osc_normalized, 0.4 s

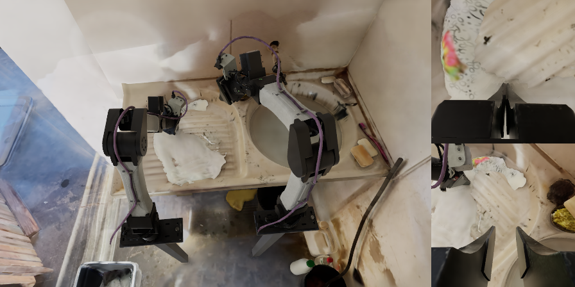R 432 -58 187, 57 57 -59, 71 -71 0, 31. L 447 149 -24, 57 -39 -72, -58 -82 -1, 0. Camera -184 13 894, 50 -3 -86, -8 -100 -2

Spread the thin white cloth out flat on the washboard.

[0.000, 0.000, 0.000, 0.000, 0.000, 0.000, 0.30, 0.056, 0.000, -0.006, 0.000, 0.000, 0.000, 1.00]
